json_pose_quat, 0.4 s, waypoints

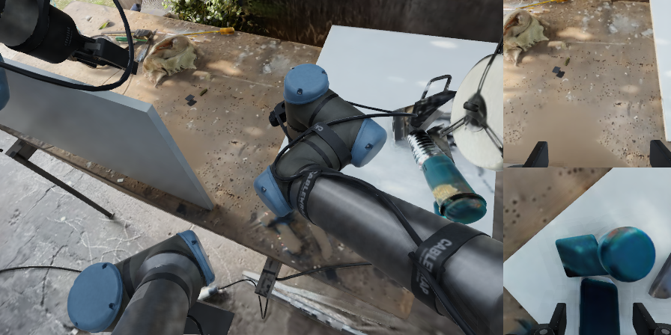R 441 124 56, 3 3 -100, 76 -65 0, 62. L 368 449 408, 47 2 -88, 2 -100 -2, 87. Camera 79 0 753, 40 32 -86, 36 -92 -18
{"right": {"position": [0.441, 0.124, 0.056], "rotation": [0.008, -0.909, -0.416, -0.021], "gripper": 0.062}, "left": {"position": [0.368, 0.449, 0.408], "rotation": [0.011, -0.970, -0.007, -0.241], "gripper": 0.087}}

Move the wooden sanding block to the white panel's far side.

{"right": {"position": [0.385, 0.055, 0.170], "rotation": [0.009, -0.924, -0.381, -0.037]}}
